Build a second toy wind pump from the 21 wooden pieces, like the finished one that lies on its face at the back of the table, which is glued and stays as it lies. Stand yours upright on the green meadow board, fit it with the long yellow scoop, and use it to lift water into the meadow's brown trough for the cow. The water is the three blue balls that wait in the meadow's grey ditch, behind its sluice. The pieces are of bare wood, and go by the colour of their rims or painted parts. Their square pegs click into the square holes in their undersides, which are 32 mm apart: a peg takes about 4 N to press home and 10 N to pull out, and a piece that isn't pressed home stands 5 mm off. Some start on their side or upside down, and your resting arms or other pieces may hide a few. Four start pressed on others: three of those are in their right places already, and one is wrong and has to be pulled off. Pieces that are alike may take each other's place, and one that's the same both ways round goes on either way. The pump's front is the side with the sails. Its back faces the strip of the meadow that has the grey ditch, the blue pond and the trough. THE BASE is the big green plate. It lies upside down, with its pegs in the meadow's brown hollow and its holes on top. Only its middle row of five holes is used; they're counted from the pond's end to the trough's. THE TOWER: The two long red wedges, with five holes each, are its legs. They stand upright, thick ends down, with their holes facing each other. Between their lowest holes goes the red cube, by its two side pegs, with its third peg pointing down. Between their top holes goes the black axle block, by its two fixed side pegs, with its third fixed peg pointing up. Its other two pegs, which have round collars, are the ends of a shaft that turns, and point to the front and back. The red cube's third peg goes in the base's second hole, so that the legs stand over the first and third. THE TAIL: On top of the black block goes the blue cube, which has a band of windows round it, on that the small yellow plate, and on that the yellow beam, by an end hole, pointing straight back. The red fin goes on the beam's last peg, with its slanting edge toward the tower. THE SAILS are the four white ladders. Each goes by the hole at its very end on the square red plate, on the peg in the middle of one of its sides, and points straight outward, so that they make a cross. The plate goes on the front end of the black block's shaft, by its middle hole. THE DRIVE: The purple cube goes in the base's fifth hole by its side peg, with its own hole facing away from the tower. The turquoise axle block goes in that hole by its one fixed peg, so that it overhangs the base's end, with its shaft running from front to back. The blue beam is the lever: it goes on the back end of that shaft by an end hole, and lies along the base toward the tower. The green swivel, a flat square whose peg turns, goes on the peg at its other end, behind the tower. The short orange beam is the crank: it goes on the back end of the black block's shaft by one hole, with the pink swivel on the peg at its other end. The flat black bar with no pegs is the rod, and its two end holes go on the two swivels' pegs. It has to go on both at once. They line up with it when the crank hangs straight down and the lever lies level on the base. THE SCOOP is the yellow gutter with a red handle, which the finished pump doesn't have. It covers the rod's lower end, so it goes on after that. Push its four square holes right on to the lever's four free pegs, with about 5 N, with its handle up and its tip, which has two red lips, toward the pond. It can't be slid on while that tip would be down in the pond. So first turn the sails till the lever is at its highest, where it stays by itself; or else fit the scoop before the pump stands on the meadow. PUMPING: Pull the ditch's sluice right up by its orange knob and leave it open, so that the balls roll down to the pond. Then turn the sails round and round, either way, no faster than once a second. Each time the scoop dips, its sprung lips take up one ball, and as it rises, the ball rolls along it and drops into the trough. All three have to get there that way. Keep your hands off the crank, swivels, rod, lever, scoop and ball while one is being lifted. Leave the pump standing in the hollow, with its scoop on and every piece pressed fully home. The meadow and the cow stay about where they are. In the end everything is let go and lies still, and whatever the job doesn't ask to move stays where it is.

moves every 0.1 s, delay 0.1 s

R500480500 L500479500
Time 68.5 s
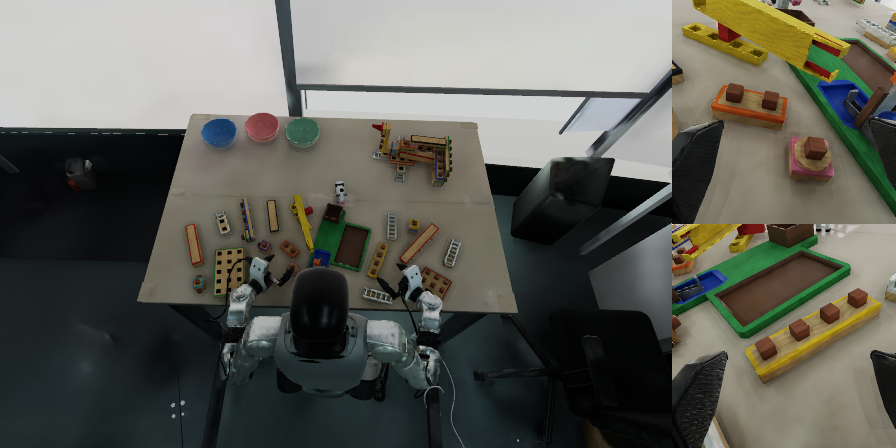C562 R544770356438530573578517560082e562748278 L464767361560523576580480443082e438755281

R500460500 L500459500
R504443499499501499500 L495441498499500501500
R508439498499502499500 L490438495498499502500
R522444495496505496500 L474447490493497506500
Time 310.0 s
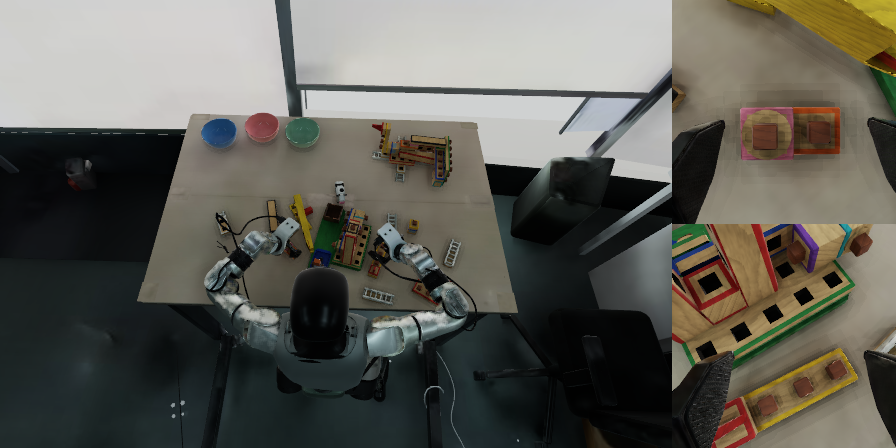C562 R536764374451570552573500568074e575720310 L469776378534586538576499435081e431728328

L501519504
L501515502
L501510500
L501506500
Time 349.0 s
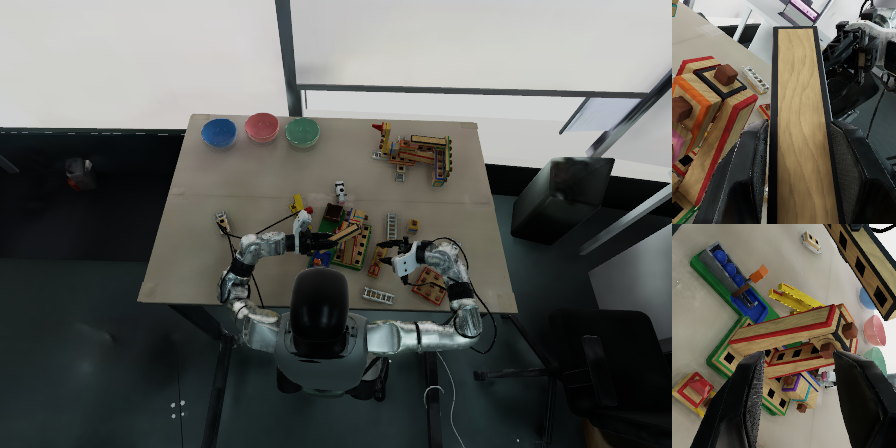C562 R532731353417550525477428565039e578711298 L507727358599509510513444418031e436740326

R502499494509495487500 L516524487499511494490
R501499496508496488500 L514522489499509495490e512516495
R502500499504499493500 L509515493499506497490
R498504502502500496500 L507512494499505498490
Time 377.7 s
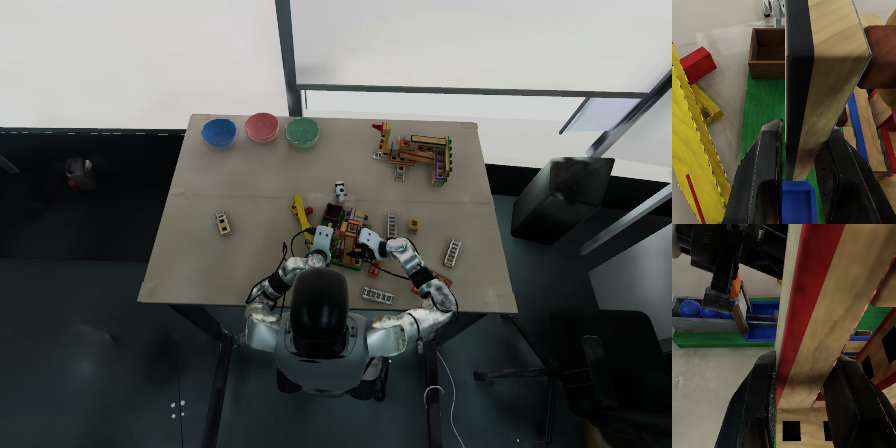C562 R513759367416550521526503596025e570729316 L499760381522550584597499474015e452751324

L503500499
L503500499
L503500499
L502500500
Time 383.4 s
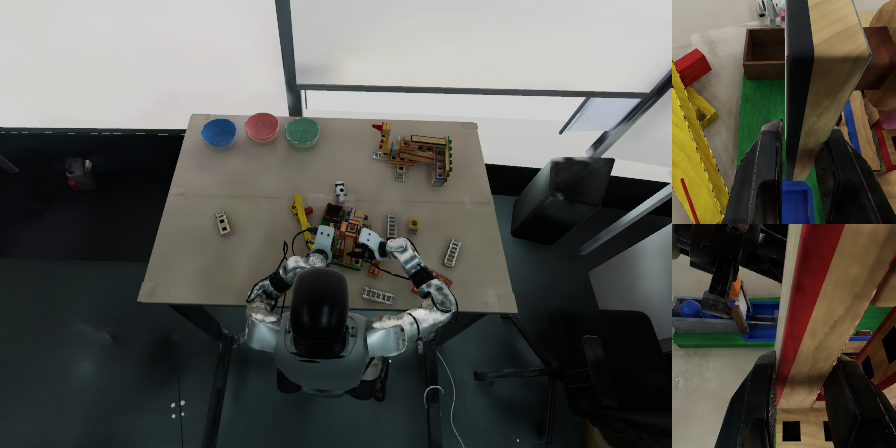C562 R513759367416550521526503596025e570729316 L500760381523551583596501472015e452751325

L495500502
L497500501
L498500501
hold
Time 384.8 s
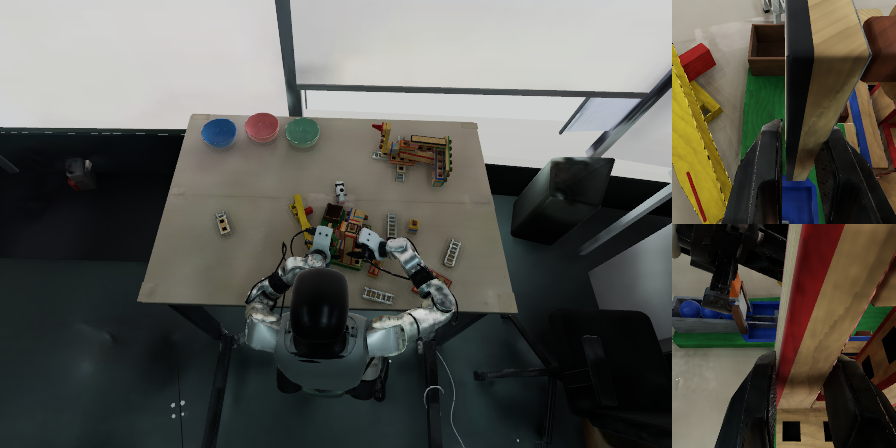C562 R513759367416550521526503596025e570729316 L499760380523551583597499474015e452751324

L503499500
L503499500
L503499500
L503499500
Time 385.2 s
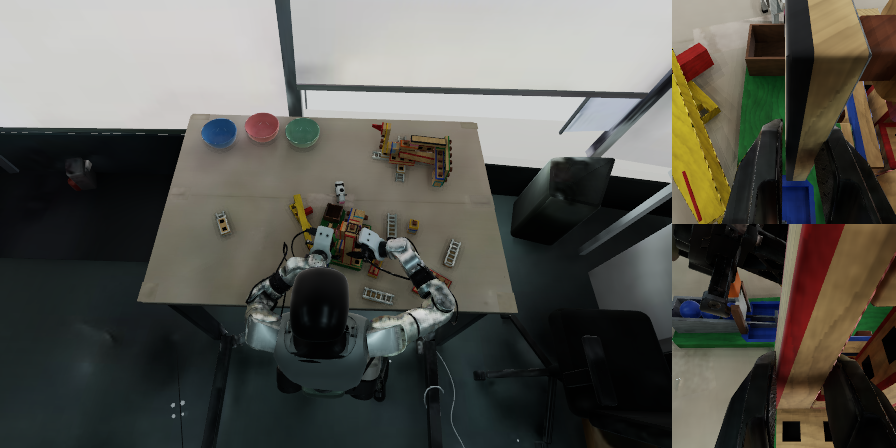C562 R513759367416550521526503596025e570729316 L500760380523551583597500474015e452751324

L503499500
L503499500
L503500500
L502499500
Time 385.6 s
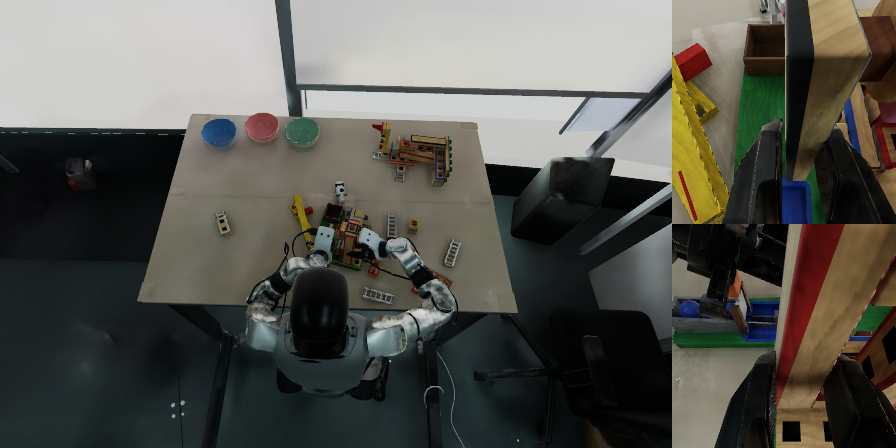C562 R513759367416550521526503596025e570729316 L500760380522551583597500474015e453751324

L502499500
L502499500
L502499500
hold
L502500499
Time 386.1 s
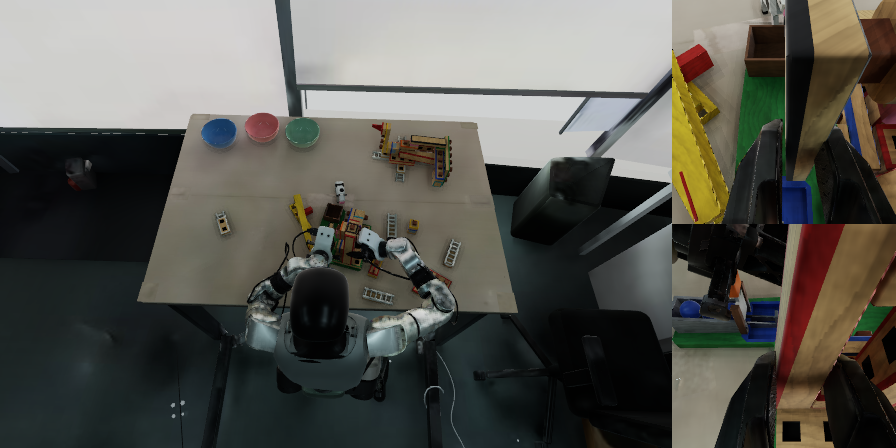C562 R513759367416550521526503596025e570729316 L500760380522551583597500475015e453751325

hold
hold
L502500499
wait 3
L500500500
hold
hold
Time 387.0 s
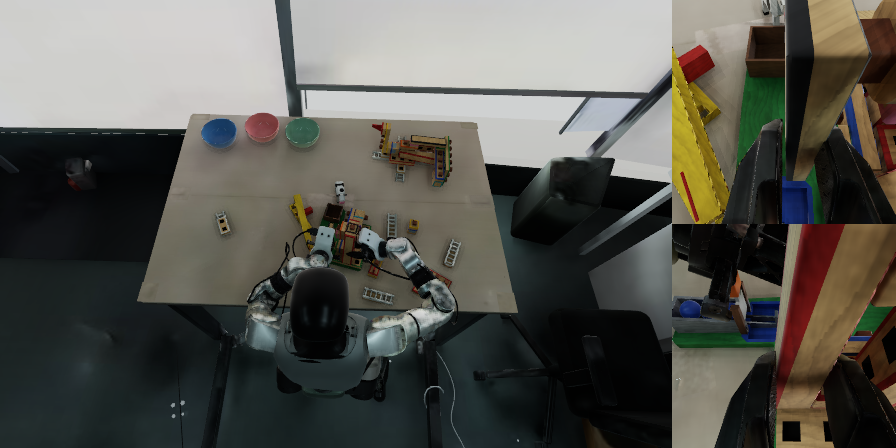C562 R513759367416550521526503596025e570729316 L500760380521551584597501475015e453751325

hold
L497500501500499500490
L494500502
L493500502
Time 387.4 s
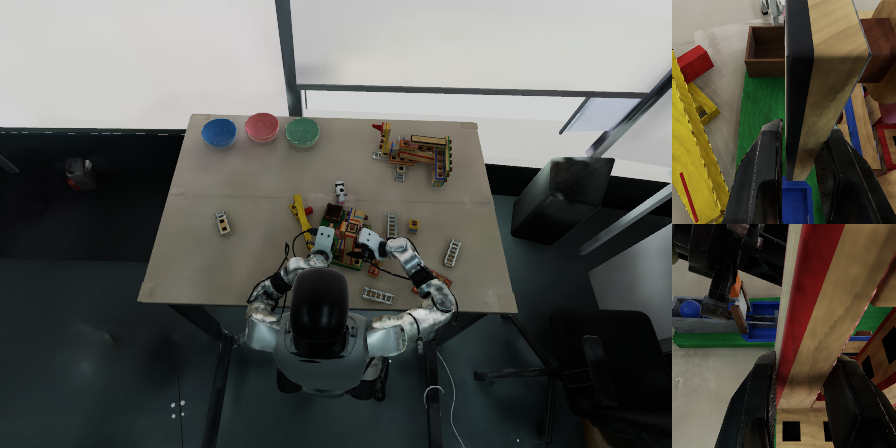C562 R513759367416550521526503596025e570729316 L500760380522551583597500474015e453751325

L493499503
L493499504
L493499504
L493499503
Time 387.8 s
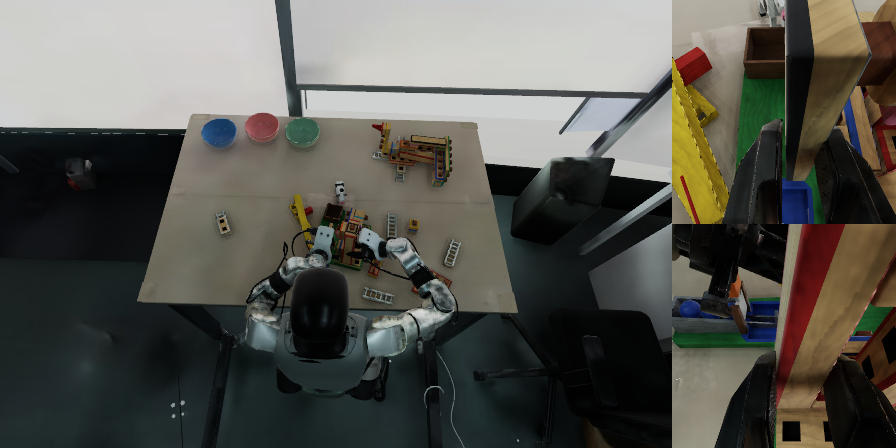C562 R513759367416550521526503596025e570729316 L500760380524550583596500473015e452751325

L493500503
L493500503
L493500503
L494500502
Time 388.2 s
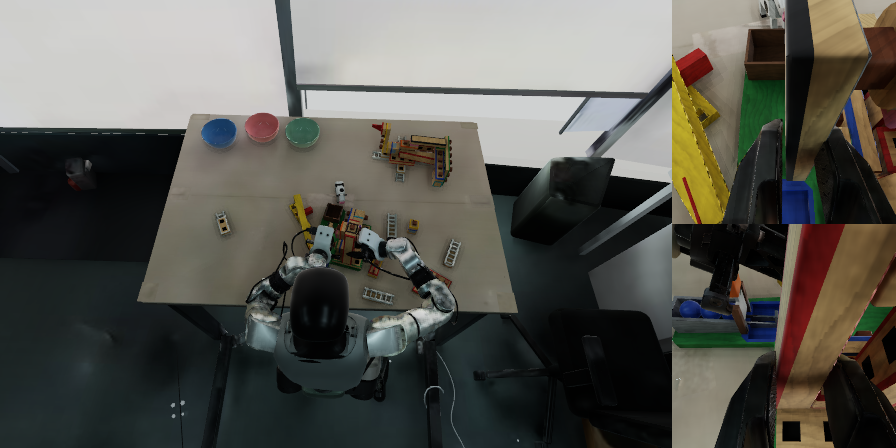C562 R513759367416550521526503596025e570729316 L499760381523550583597500474015e452751325

L496500501
L498500501
hold
hold
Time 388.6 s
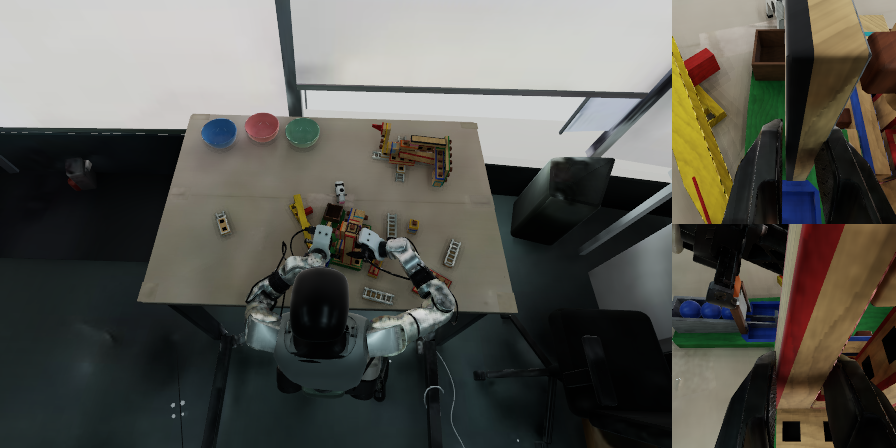C562 R513759367416550521526503596025e570729316 L498760381521550584597500475015e452751325

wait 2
L501501500501501500490
L502501500501502500490
L504501499
L504501499
L503501499
L503501499
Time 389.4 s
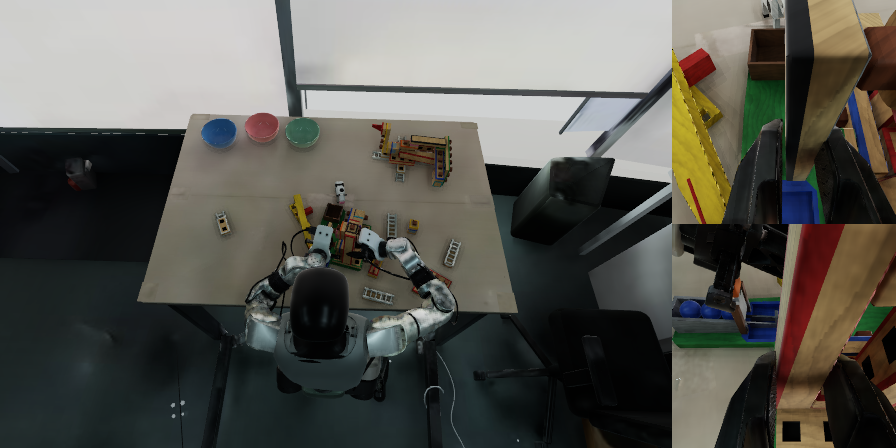C562 R513759367416550521526503596025e570729316 L500760381523550583596500473015e452751325

L503500499
L503500499
L503500499
L503500499
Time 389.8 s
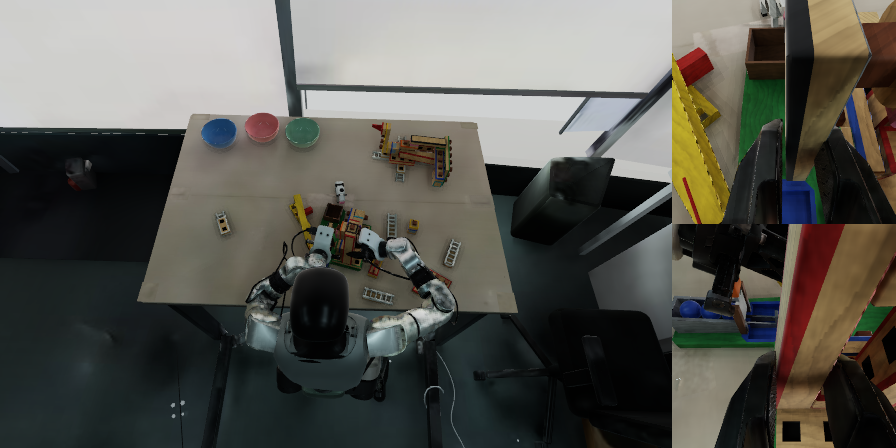C562 R513759367416550521526503596025e570729316 L500760381523550583596500473015e452751325

L502500500
L502500500
L503499500
L503499499
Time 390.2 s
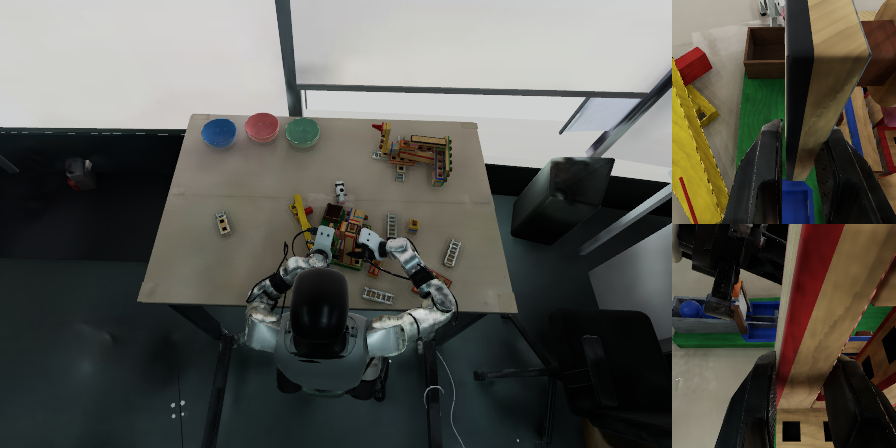C562 R513759367416550521526503596025e570729316 L500760381522550583596501474015e453751325

L502500499
L502500499
L502500499
L502500499
L502500499
L502500499
L502500499
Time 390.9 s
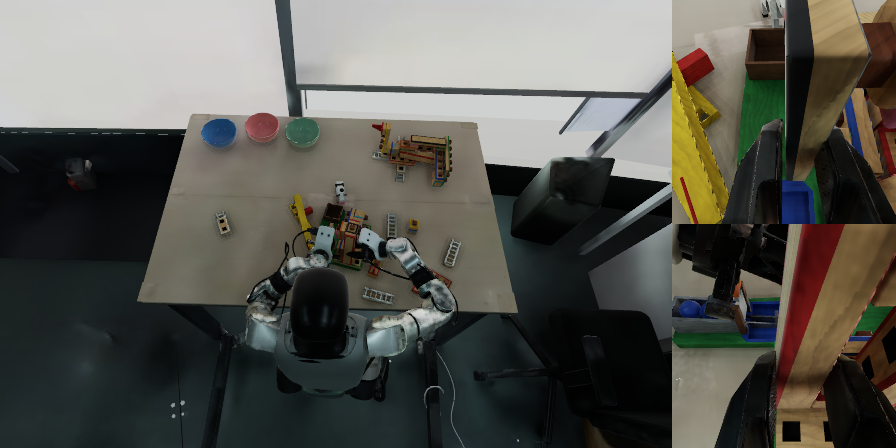C562 R513759367416550521526503596025e570729316 L500760381522550584597501474015e453751325

L502500499
L502500499
L502500499
L500500500
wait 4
L498500500500499500490
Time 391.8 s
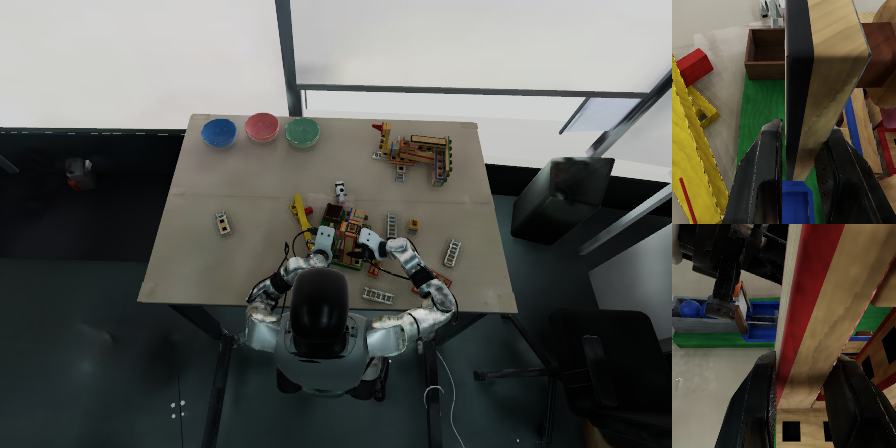C562 R513759367416550521526503596025e570729316 L500760381522550584597501474015e453751325

L496499500499499500490
L497499500
L498499500
L500499501
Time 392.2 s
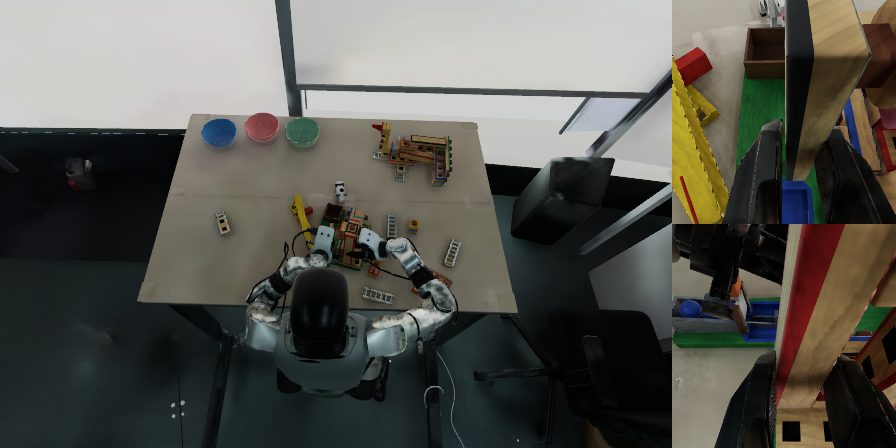C562 R513759367416550521526503596025e570729316 L500760380523551583596501474015e453751325

L501499501
L503500500
L506500499
L508500498499502499490
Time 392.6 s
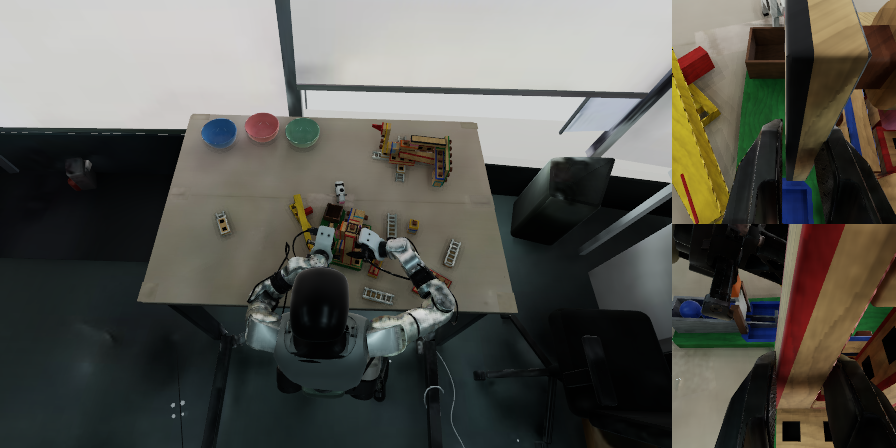C562 R513759367416550521526503596025e570729316 L500760380521551584597501476015e453751325

L511500497499503498490
L510499497499503499490
L500500500500500500490
hold
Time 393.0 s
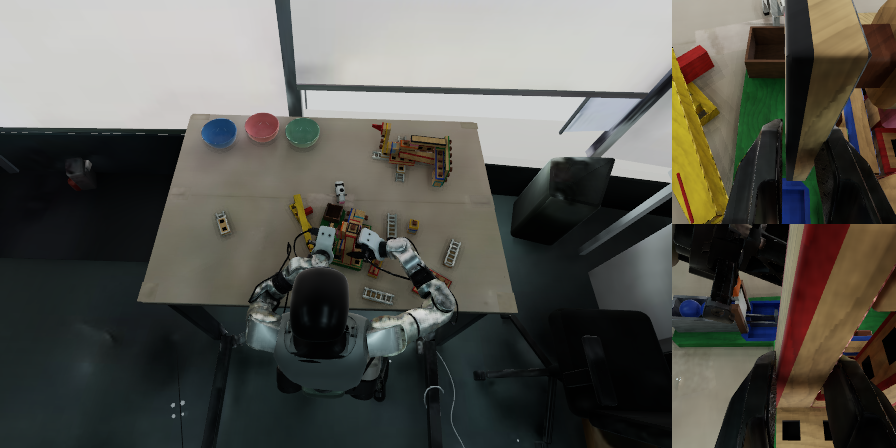C562 R513759367416551521526503596025e570729316 L501760380520551584597501476015e454751325

hold
hold
hold
L498500500
L495500501
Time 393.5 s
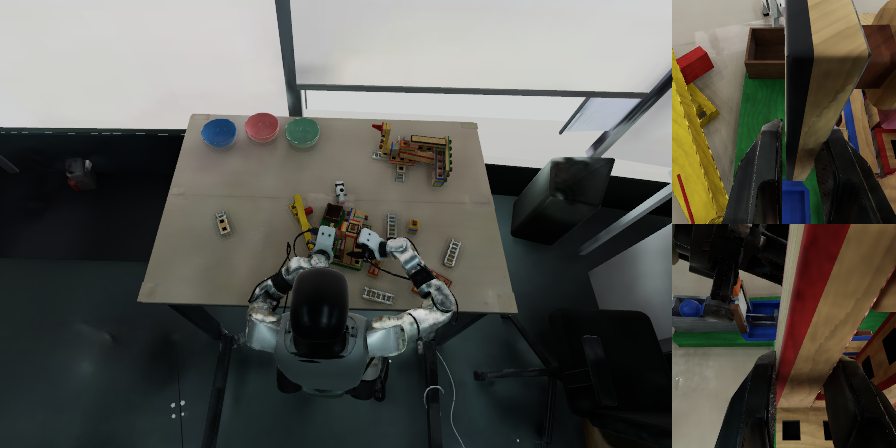C562 R513759367416551521526503596025e570729316 L501760381521550584597501476015e454751325

L493501502
L491500503
L489500503
L490500503500497501490
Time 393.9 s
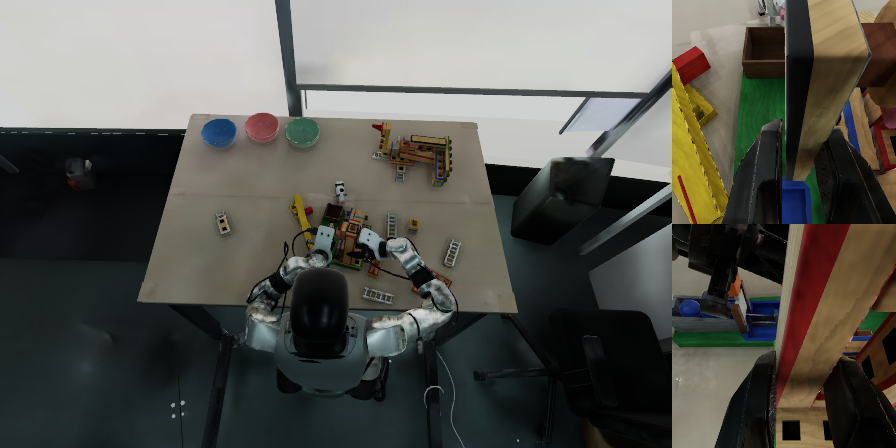C562 R513759367416550521526503596025e570729316 L500760381523551583596500473015e452751325

L493500502500497501490
L494500502500497501490
L495500503
L495500503
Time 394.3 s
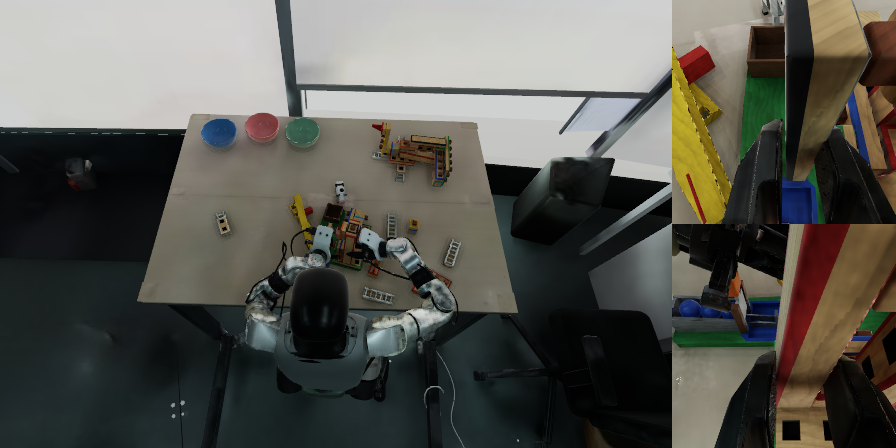C562 R513759367416550521526503596025e570729316 L499760380523551583596500474015e452751325

L495500503
L495500502
L497500502
L498500501
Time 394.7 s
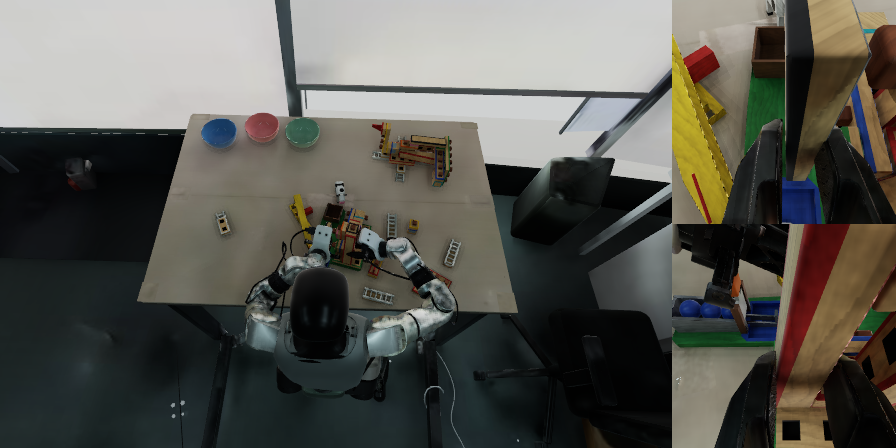C562 R513759367416550521526503596025e570729316 L498760381521551584597500475015e452751325

hold
hold
hold
R500500500 L493498497
R501500500 L487498494501501500490
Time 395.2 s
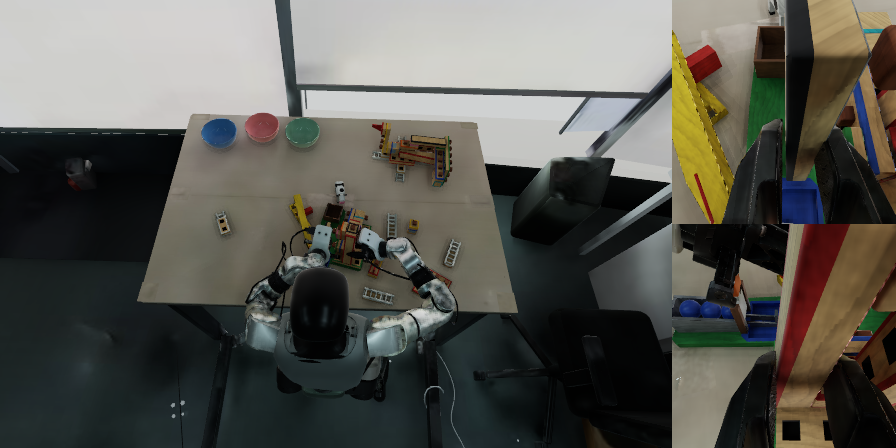C562 R513759367416550521526503596025e570729316 L497760381520551584597501476015e451751324

L486497492
R501499500 L491496492
R501499501 L500496493
R502499501500501500490 L504498493
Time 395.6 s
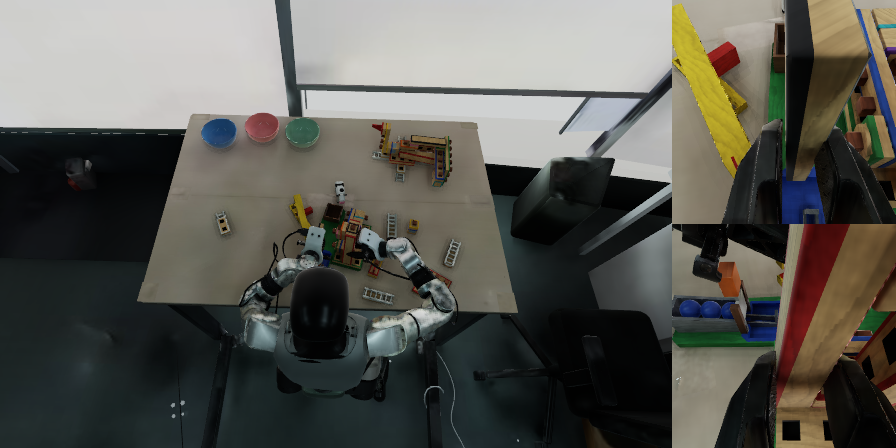C562 R513759367416550521526503596025e570729316 L493759379521550584597501475015e448751323

R502499501 L506499493
R502499501 L508500492500501500490
R502499502 L509501491
R502499502 L507501493
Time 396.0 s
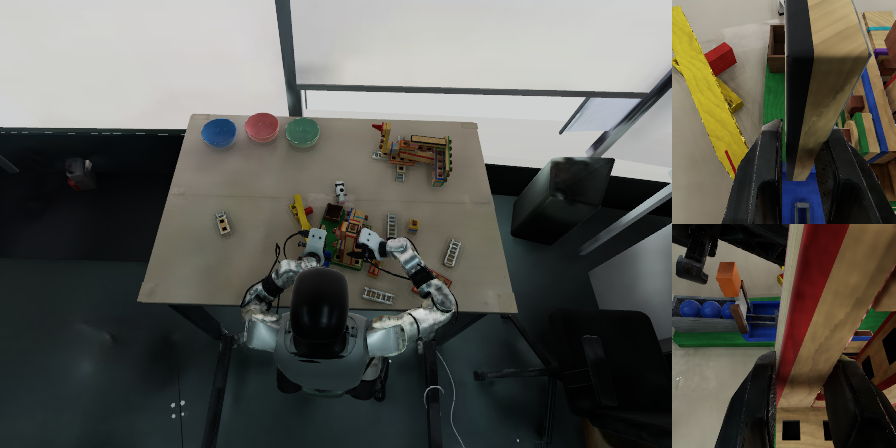C562 R513759367416550521526503596025e570729316 L495758377521550584597501476015e448752322

R502499502 L504501495
R502499501 L502501497
R502499502 L503502497
R502499501 L503502497
